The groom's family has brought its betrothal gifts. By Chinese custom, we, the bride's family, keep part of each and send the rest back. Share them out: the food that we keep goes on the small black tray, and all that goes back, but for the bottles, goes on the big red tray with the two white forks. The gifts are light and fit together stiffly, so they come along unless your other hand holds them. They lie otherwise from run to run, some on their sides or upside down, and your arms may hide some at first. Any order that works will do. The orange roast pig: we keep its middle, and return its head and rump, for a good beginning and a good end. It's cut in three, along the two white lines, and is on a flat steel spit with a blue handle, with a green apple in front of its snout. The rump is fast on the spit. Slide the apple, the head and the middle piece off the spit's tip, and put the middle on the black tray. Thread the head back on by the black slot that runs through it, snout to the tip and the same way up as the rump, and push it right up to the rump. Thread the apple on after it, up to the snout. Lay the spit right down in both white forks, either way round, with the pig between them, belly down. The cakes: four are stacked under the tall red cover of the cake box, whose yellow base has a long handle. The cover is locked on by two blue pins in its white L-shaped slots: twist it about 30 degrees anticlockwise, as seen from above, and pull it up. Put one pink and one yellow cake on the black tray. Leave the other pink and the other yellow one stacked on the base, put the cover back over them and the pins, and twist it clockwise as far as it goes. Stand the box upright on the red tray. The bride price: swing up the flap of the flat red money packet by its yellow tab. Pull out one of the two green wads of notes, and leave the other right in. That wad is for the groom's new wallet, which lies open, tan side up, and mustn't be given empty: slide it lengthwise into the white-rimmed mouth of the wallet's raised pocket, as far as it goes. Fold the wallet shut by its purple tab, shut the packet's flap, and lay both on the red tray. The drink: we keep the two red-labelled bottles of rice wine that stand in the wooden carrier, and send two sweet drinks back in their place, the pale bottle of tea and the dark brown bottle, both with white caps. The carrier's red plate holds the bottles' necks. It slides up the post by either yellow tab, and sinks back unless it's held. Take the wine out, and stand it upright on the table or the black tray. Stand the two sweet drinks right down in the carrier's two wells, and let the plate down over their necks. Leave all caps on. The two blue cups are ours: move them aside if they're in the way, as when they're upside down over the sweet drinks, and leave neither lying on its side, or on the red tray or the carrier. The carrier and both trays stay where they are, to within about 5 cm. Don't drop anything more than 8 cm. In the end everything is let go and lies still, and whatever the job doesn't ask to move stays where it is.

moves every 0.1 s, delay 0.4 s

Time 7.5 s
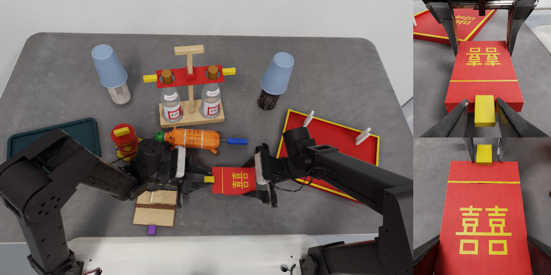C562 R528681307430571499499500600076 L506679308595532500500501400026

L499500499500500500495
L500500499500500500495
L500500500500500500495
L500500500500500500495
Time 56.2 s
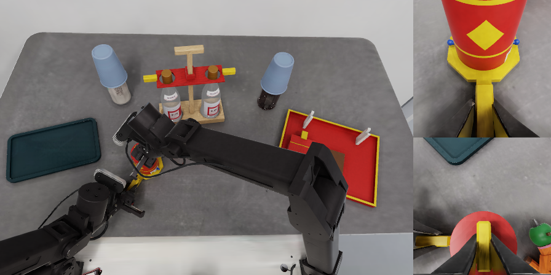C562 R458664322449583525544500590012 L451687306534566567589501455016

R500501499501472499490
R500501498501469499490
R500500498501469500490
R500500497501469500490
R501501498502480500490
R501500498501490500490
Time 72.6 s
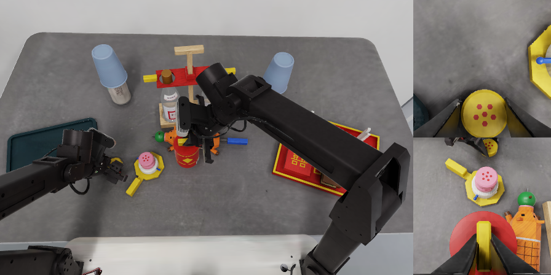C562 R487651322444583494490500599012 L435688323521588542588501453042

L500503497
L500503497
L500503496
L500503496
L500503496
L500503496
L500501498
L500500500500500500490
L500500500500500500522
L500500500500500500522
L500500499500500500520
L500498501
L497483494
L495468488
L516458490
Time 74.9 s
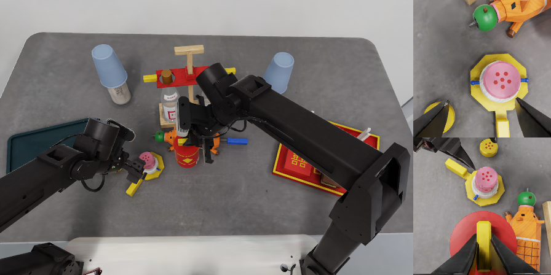C562 R487651322444583494490500599012 L455670318523589540587500450063

L502497503
L501497503
L501497503
L501497503
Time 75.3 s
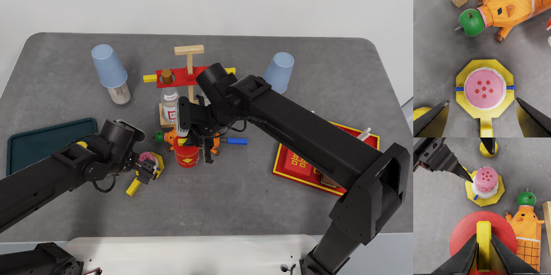C562 R487651322444583494490500599012 L457671318521589540588500452063

L501498502
hold
hold
hold
L502506503
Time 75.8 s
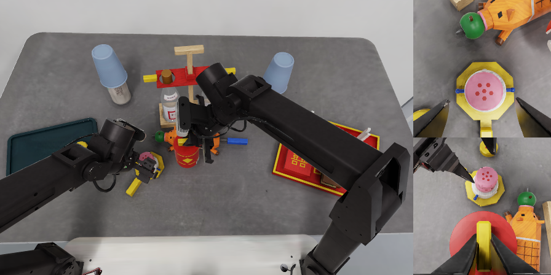C562 R487651322444583494490500599012 L458671319522589541588500452063

L504513506
L505517508
L504518508
L503513506
L502509504
L500505502500500500460
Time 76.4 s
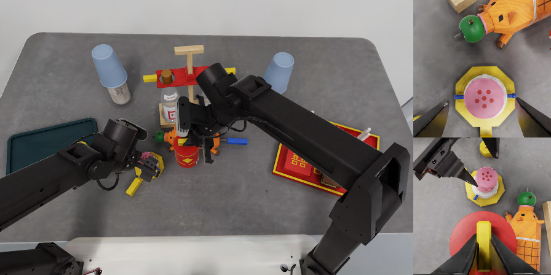C562 R487651322444583494490500599012 L459674321522589541588500452063

L499503500500500500460
L498502499500500500460
L498502498499500500460
L498502498499500500460
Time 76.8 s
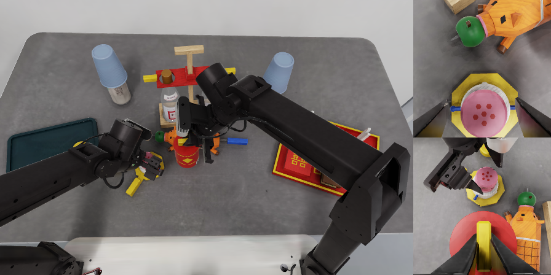C562 R487651322444583494490500599012 L460677323522588541588500452050

L498503498499500500460
L494495499
L491488500
L471486504
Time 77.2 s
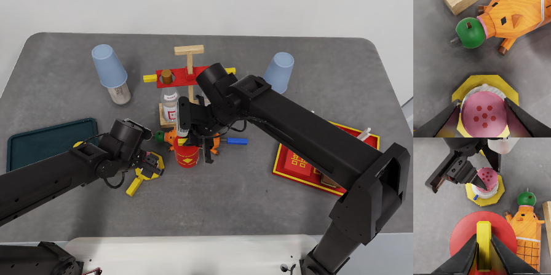C562 R487651322444583494490500599012 L460677324522588542588500453042

L454487509
L442494511500502501490
L442500509499504501490
L442504509500504500490
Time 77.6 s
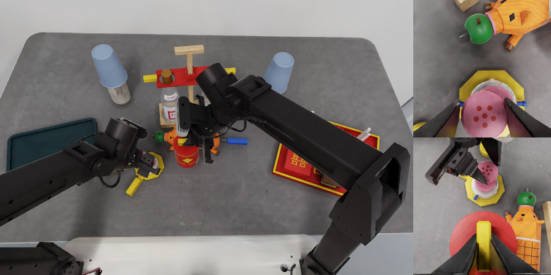C562 R487651322444583494490500599012 L455675324522588541589500454042

L443504511500504500490
L444504512501505500490
L444505513501505499490
L445507512501505499490
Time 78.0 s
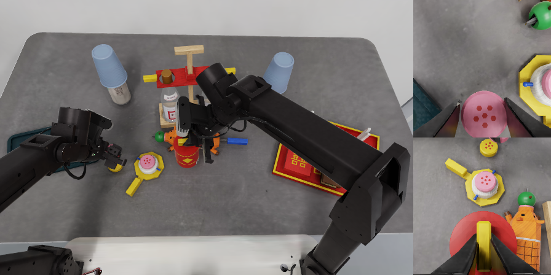C562 R487651322444583494490500599012 L430674328519589541590501456042

L446508512501504499490
L454510511501504499490
L462511509501504498490
L478510506501504498490
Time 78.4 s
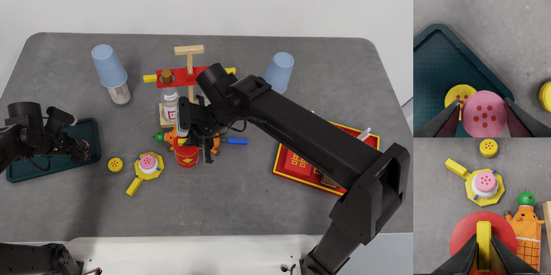C562 R487651322444583494490500599012 L407677332519589541590501456042

L488508505501503498490
L498510504502503498490
L501513504502502498490
L504512503
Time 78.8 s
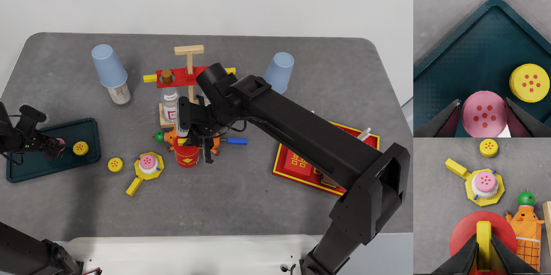C562 R487651322444583494490500599012 L390682335519590540589501455042

L504509502
L504504502
L504502501
L504502499
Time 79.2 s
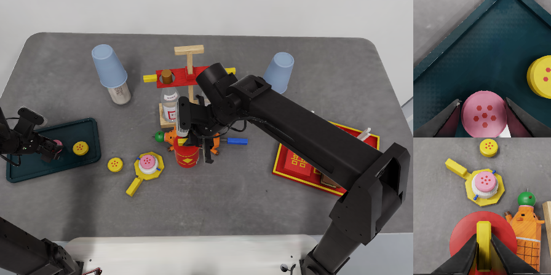C562 R487651322444583494490500599012 L388686336520589540589501454042

L504502499
L504502499
L504502499
L504502499
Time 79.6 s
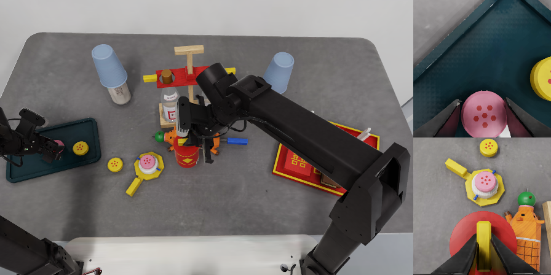C562 R487651322444583494490500599012 L388687336520589542588502453042

L503502499
L502502499
L502502499
L501502498
L501501499
hold
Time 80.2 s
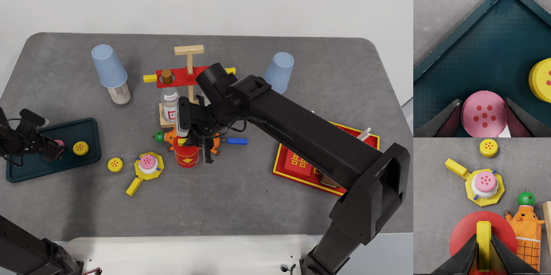C562 R487651322444583494490500599012 L389687337521588542588501453042

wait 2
L501501499499500500522
L500501499499500500522
L500500499500500500520
L496497501
L493484495
L490472488
L513468484
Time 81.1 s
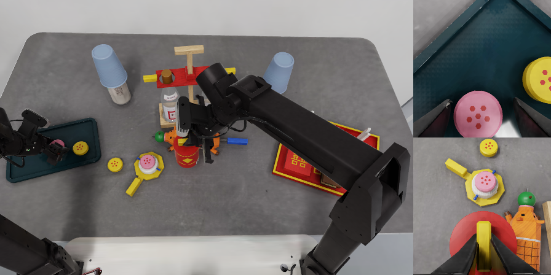C562 R487651322444583494490500599012 L390687336524588540588499452062

L537472484
L558482482
L561489482
L562496483501498499500
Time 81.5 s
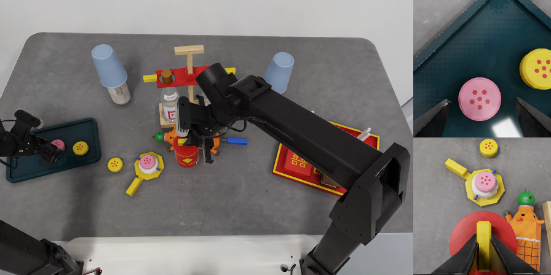C562 R487651322444583494490500599012 L389681332521589541588501453063

L560500486501497499500
L552504489502497499500
L544506491503496499500
L530505496503496499500
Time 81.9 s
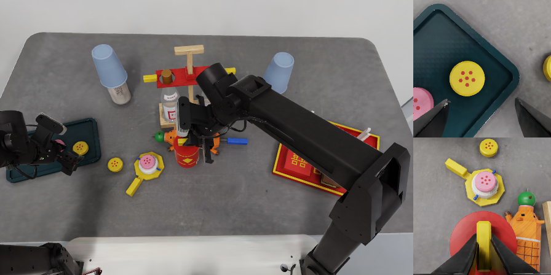C562 R487651322444583494490500599012 L413677324522589539587500450063

L520502501503497498500
L508498505503497499500
L503496505503498499500
L501495505503499499500
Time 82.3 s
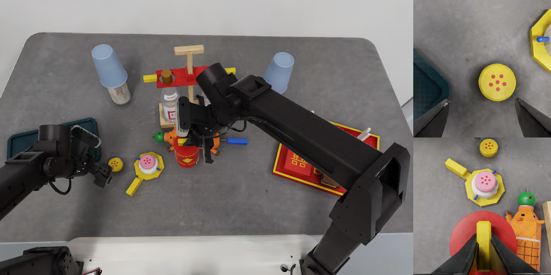C562 R487651322444583494490500599012 L431681317522590538587500451063

L501495504
L501495505
L501495505
L501496504
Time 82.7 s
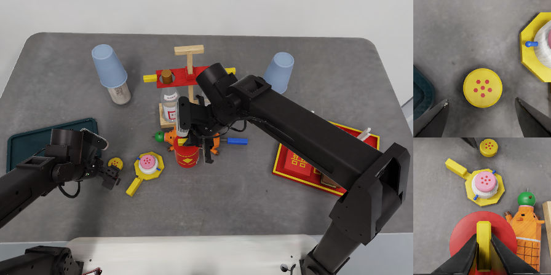C562 R487651322444583494490500599012 L433682318521590539588500453063

L501497502
L501498501
hold
hold
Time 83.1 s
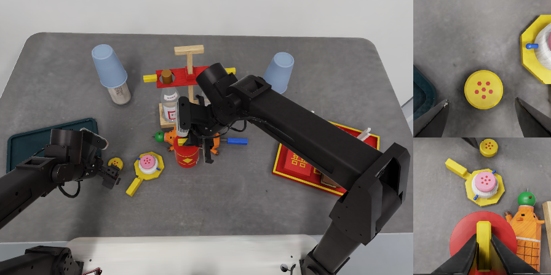C562 R487651322444583494490500599012 L433681318521589540588500453063

hold
L502506504
L504512507
L505517509
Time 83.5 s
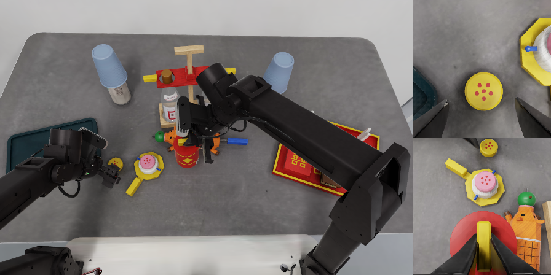C562 R487651322444583494490500599012 L433681319522589541588500453063

L505518508
L503514506
L501509504
L499505502500499501460
L499504500500500501460
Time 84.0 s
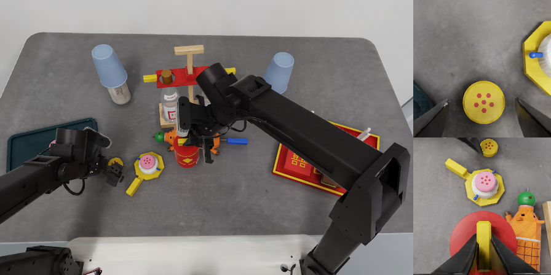C562 R487651322444583494490500599012 L435686322523588541588499452063

L499503499500500502460
L499503498499500502460
L498503498499500502460
L498503498499500501460
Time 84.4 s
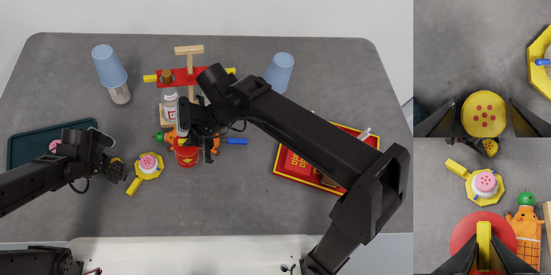C562 R487651322444583494490500599012 L435688323523588542588499453042

L500494497
L501485497
L513467498
L523454500
